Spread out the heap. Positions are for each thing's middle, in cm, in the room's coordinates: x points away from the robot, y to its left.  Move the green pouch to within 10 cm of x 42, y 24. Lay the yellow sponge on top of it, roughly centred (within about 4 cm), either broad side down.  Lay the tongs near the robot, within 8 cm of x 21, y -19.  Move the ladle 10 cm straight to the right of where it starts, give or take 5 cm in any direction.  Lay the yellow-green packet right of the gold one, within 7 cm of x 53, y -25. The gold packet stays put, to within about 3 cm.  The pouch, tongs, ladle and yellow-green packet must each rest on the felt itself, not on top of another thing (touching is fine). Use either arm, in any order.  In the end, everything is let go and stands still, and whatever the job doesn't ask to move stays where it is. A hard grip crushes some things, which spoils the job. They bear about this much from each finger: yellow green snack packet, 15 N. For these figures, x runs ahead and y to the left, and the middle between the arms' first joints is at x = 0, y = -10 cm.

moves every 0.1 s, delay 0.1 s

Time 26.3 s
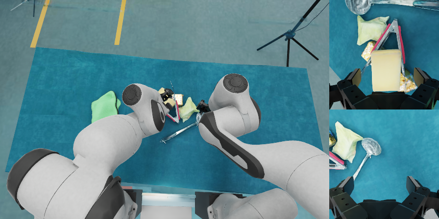C570 R550731320500600500589499454085e584614220 L500746342530592526428540443085e455615247

R502497498 L502505504
R502497498 L503503502
R502497498 L503501500
R502497498 L503500499
R502497498 L502499498
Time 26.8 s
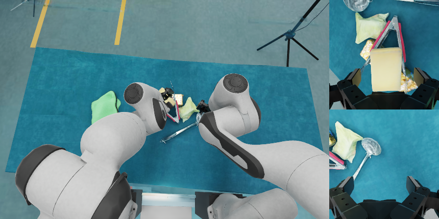C570 R550731320500600500589499454085e584614220 L500748343529592526428539443085e458616249

R501498498 L502499498
R501498498 L502499498
R500499498 L502499498
L502499498
L502499498
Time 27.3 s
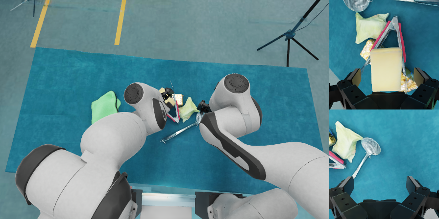C570 R551731320500600500589500455085e585614219 L500748343529592526428539443085e458616249

L502499498
hold
hold
hold
hold
